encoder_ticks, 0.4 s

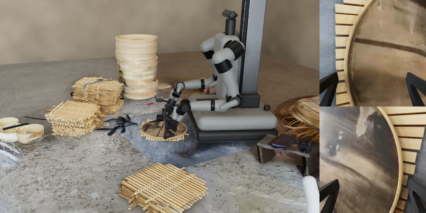R joints 29 23 5 -119 24 58 -16, 405 -175 43, 45 41 -80, 11 -91 -41, 90. L joints 29 9 -9 -118 11 60 -5, 415 74 40, 44 -34 -83, -14 -94 32, 90. Torso joints 11. Base. Camera 556 1965 908, -5 -94 -34, -100 5 0
2373,2306,2107,693,2324,2712,1864,90,2373,2153,1946,708,2168,2727,1994,90,11,0,0,2048

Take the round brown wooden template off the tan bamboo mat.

2373,2294,2090,701,2313,2704,1877,89,2373,2141,1932,722,2160,2716,2005,89,11,0,0,2048
